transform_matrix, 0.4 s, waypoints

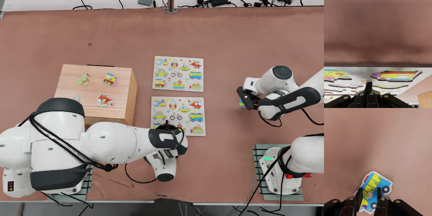R 311 -417 16, 0 0 -100, 93 37 0, 29. L 202 32 20, 78 -2 -62, 2 100 -1, 0. Camera -52 39 1041, 31 2 -95, 0 -100 -2
right matrix: -0.373 0.928 -0.001 0.311 0.928 0.373 -0.003 -0.417 -0.002 -0.002 -1.000 0.016; gripper: 0.029
left matrix: -0.623 0.018 0.782 0.202 0.000 1.000 -0.023 0.032 -0.782 -0.015 -0.623 0.020; gripper: 0.000

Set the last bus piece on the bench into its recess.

right matrix: -0.369 0.929 -0.001 0.309 0.929 0.369 0.000 -0.415 0.001 -0.001 -1.000 0.015
left matrix: -0.651 0.016 0.759 0.198 0.012 1.000 -0.011 0.032 -0.759 0.002 -0.651 -0.008
